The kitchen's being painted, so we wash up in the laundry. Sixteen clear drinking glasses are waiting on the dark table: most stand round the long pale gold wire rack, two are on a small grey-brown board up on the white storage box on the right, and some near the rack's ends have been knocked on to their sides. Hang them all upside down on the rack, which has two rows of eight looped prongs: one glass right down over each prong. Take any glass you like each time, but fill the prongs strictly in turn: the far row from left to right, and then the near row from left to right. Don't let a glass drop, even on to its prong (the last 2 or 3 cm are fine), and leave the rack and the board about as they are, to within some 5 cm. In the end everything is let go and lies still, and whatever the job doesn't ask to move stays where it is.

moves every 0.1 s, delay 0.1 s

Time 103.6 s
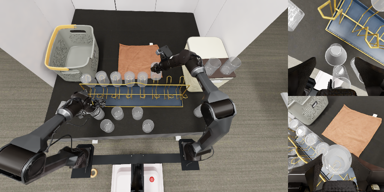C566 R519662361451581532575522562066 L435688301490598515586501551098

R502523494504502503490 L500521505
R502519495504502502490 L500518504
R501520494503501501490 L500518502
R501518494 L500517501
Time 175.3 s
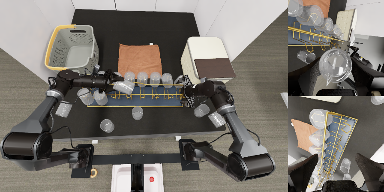C566 R556662324474591533523539411097 L476644322584549523546413517066

R533517491495499488500 L497505501508505507490
R536518490495500486500 L497505499509506507490
R542521488494500484500 L497506499510507509490
R533516491495500488500 L498505500508505507490
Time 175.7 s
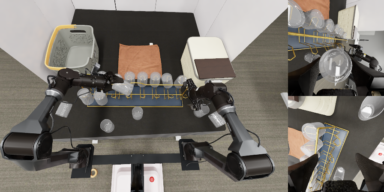C566 R567668322487595529528531409097 L475645322582554522554416506066

R534515491495499488500 L498504500508505507490
R537517491494499486500 L497504500509506507490
R542520490493500484500 L496505500511507509490
R533516493495500488500 L497503501509506507490
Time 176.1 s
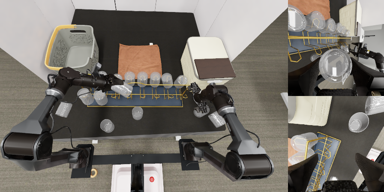C566 R578672319500597524531523408097 L474647321579559520560420496066

R534516493495500488500 L497503501509506507490
R537518492494499487500 L496503501510506507490
R542520490493499485500 L496504500511507509490
R533516492494499488500 L497503501509505507490
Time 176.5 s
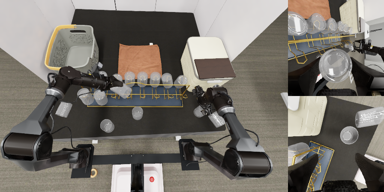C566 R589677317512597520533515407097 L473648320575563519566426484066

R533515492494499488500 L496503501510507508490
R534515492494500488500 L495504502511507509490
R533515492494500489500 L495504502511507509490
R523510495495500493500 L494504502513509510490
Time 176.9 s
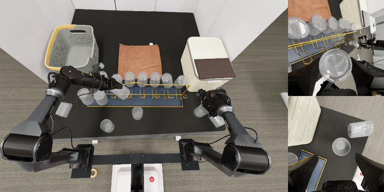C566 R599682314524596516535506407097 L471650320571568518570435472066

R513506497497500496500 L493505503515511512490
R506504498498500498500 L492505503517512514490
R504503498 L491505503517512515490
R504503498 L491505504517512515490
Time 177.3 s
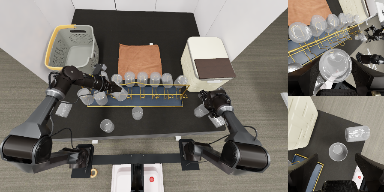C566 R602683314528595514536503407097 L469652318564575517573449455066

R504503498 L491505506518512514490
R504503499 L491504507518513514490
R502502499 L491504507518513514490
L491504507518513515490
